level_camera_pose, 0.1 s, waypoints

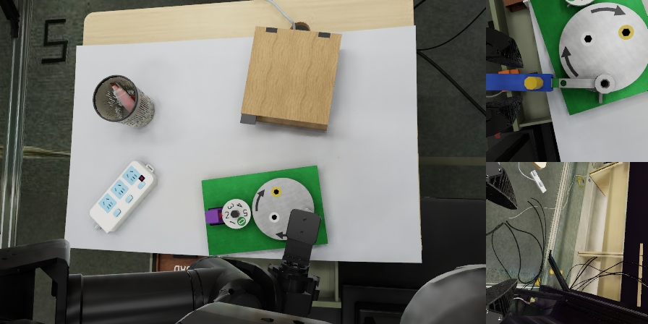R 560 670 323, -20 57 80, 97 0 24, 92. L -35 803 -139, 1 100 -1, 97 -1 -23, 39. Camera 865, -17 98 10, 99 17 0
R640667331480557580597500524092 L491701215501600499597499477039

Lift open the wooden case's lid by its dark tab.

L491700215500600499597500477040
